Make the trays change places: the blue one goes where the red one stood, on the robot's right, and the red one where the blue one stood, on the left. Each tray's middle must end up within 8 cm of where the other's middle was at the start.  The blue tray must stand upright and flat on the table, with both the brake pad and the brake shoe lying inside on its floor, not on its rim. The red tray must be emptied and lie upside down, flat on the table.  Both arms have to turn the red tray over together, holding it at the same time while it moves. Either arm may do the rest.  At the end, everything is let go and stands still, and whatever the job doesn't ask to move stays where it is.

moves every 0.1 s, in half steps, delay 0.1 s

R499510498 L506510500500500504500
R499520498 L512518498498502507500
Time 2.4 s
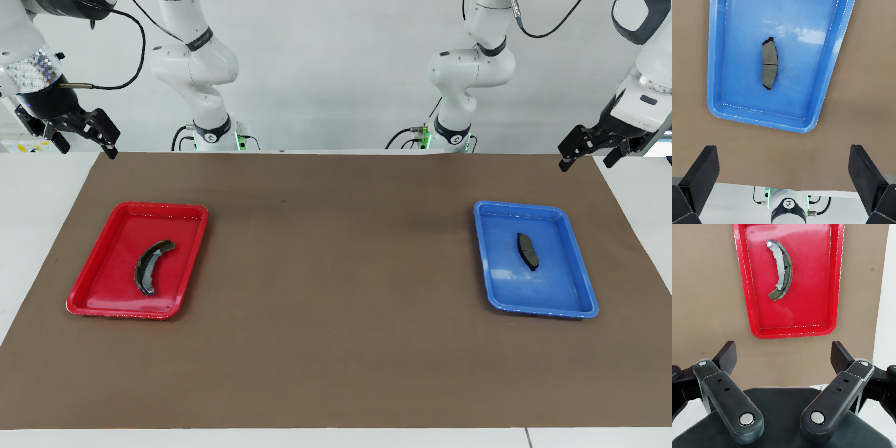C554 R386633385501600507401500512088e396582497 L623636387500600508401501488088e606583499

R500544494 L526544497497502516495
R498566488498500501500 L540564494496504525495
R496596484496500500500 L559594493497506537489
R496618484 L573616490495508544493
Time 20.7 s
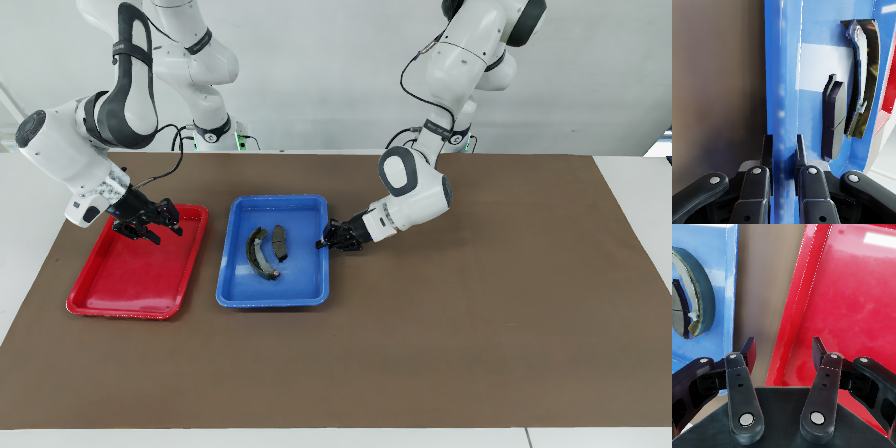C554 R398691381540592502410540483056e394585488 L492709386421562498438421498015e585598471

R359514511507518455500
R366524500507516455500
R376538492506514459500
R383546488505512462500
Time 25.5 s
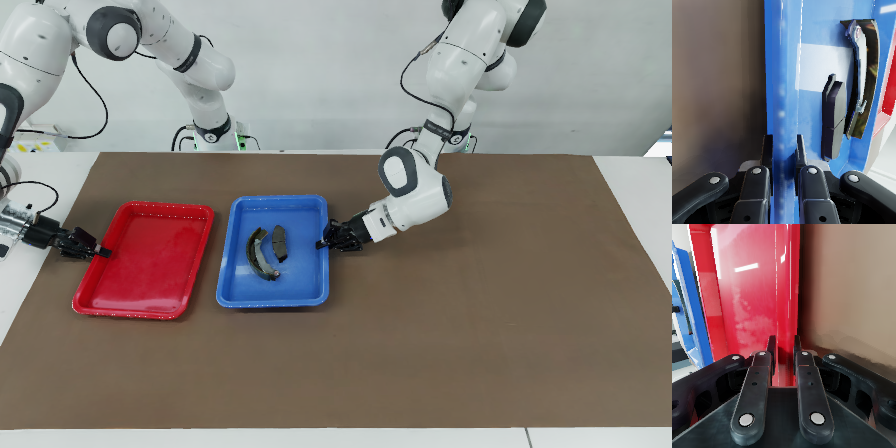C554 R358715381577563496437577504015e369606462 L492709386421562498438421498015e585598471

R507496508499502503485
R502496506499500503485
R500498504500500500485
R496500501
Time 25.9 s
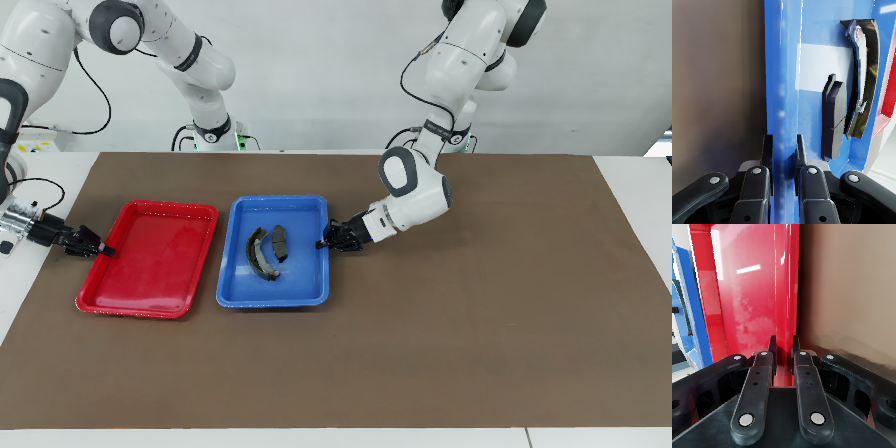C554 R360714382576564495436576504015e370604463 L492709386421562498438421498015e585598471

R494502500
R496502500
R495502498
R495502498
R497502497
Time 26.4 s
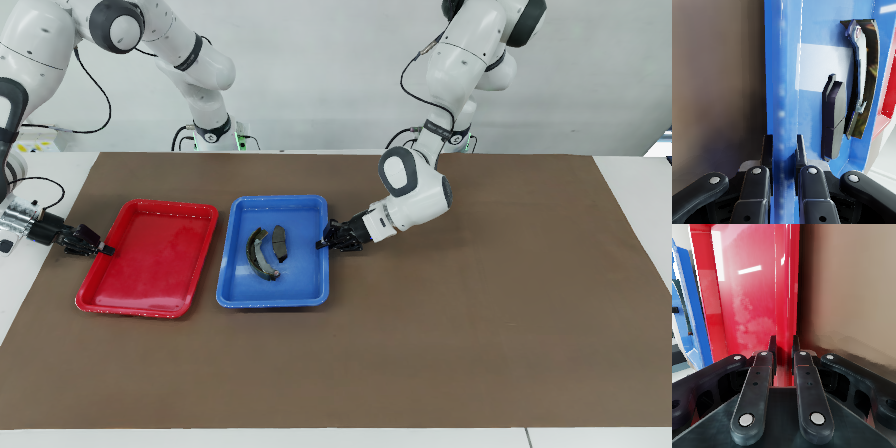C554 R360714383576564495436576504015e370604464 L492709386421562498438421498015e585598471

hold
hold
hold
hold
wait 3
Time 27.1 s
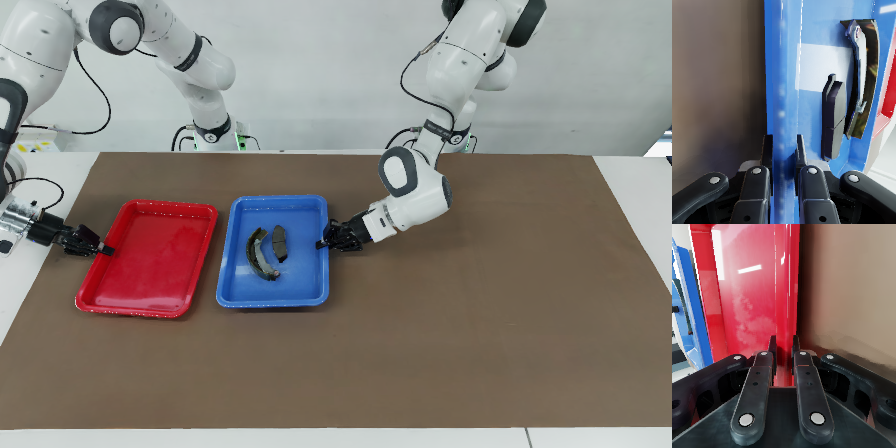C554 R359715382577564496436577503015e370604463 L492709386421562498438421498015e585598471

hold
hold
hold
hold
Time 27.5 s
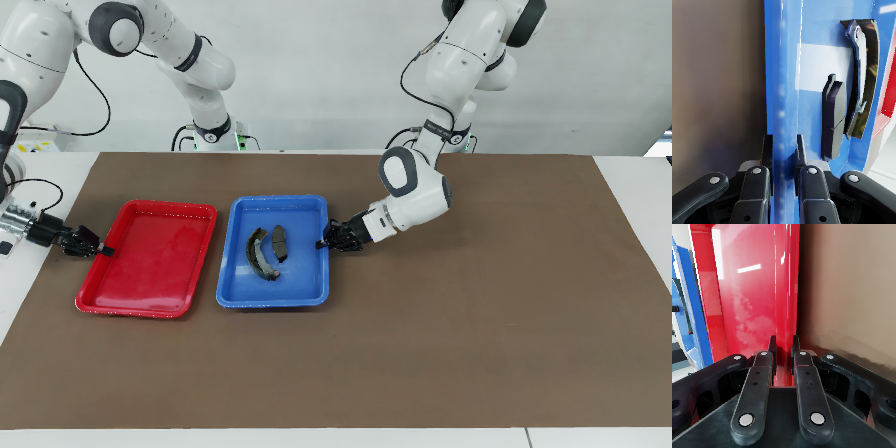C554 R359715382577564496436577503015e370605463 L492709386421562498438421498015e585598471

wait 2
R501492502
R501486502
R501466502501500497490
R501446502
R501412502 L498500501
R501386504502500495490
R500360506 L475500503
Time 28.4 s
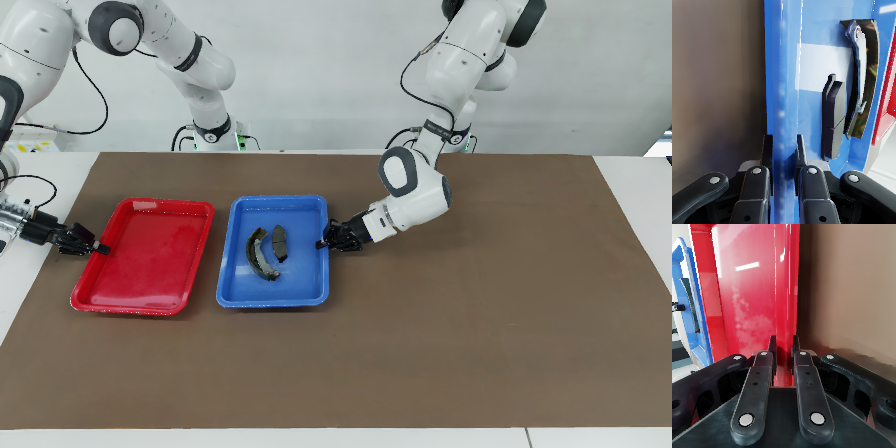C554 R358707381578563496437578502015e370603464 L492709386421562498438421498015e585599471

R499346509 L456500501500498500490
R495342510 L411500501500494500490
R494342513505500502490 L374502499500488500490
R495354515507498502490 L342504500503484501490
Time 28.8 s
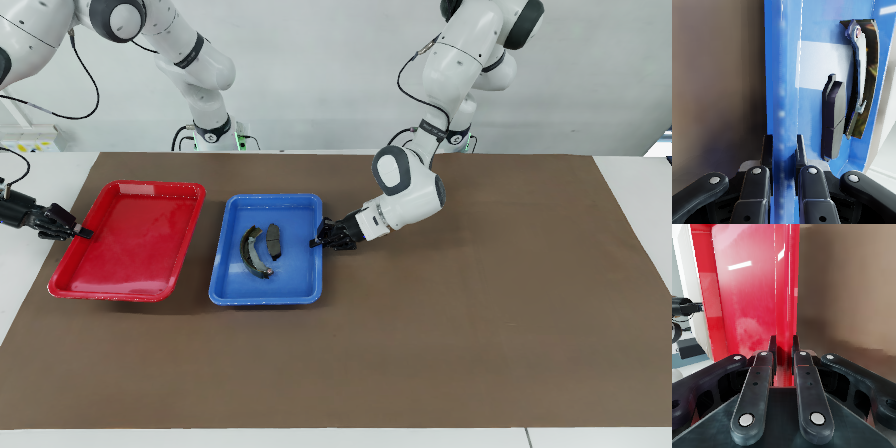C554 R358686379579561495439579501015e372599469 L484709387421562497438421499015e582601470

R495364515507498502490 L323504499503482503490
R494394513507498502490 L318504497503482503490
R494418513508500504490 L317504490503480503490
R494450513508500504490 L321506487503480503490
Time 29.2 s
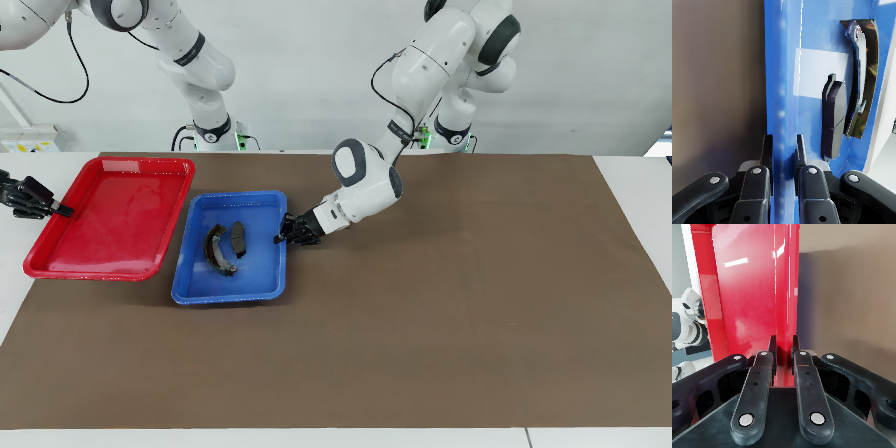C554 R357668379579561497439579499015e373596473 L459709390421561494439421495015e572608467

R497470514507500502490 L322506484503480503490
R499482513507502502490 L322508484501480502490
R499486513507502502490 L323508482498480501490
R499488513507502502490 L331508481498482501490
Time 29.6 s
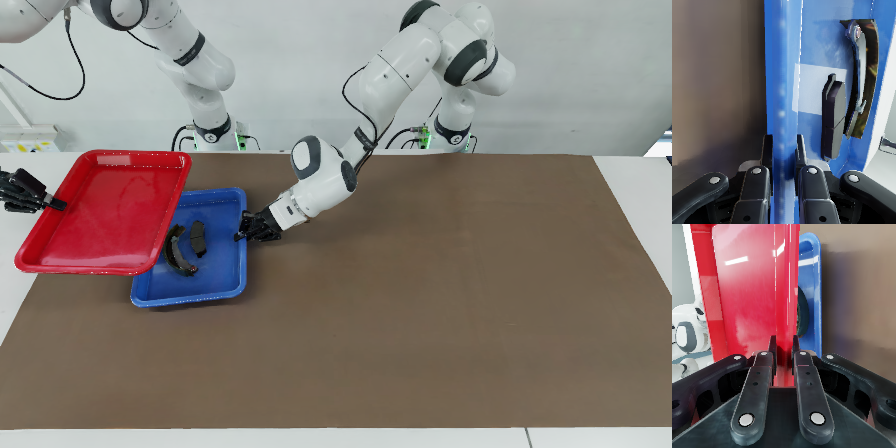C554 R357665379579562497438579499015e373596473 L434709391421561490441421488015e558619467

R499486513507502502490 L338506483496482500490
R499486513507502502490 L372506481496486500490
R499484513507500502490 L399504482495488498490
R499484513507500502490 L437504480494492496490
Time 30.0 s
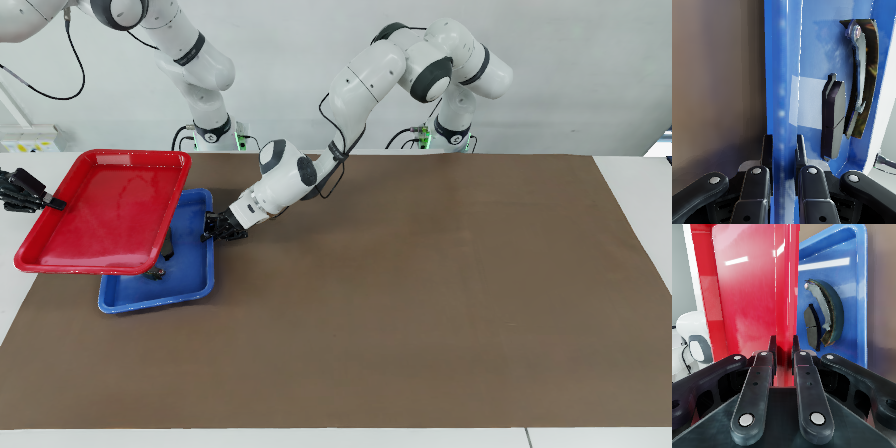C554 R357664379579562497438579499015e373596473 L416711391422562487440422484015e546631470

R499484513507502502490 L464502483495494493490
R498486511507502502490 L480500486495496493490
R498486511507502502490 L486502490497496492490
R498486511507502502490 L490504495497496492490
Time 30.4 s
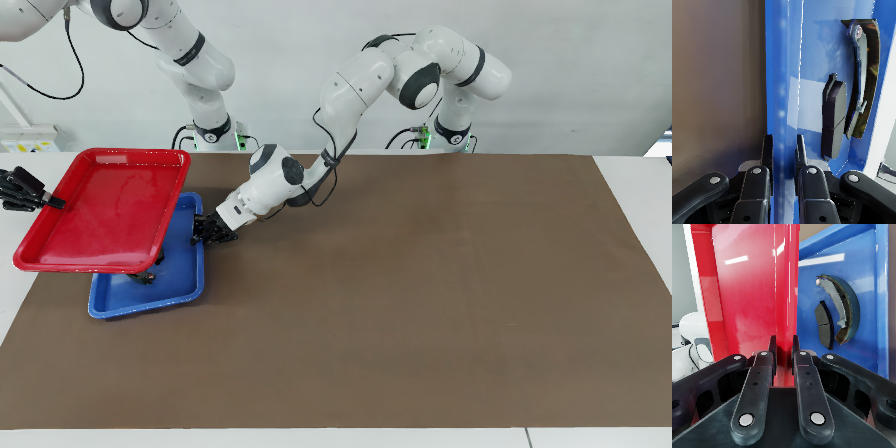C554 R357663379579562498438579499015e373596473 L412712389424564486438423483015e542637471

R498486511507502502490 L490506497497496492490
R498486511507500502490 L492508501498496494518
R498486511507500502490 L494510500497494497518
R498486511507500502490 L503508503497494497529
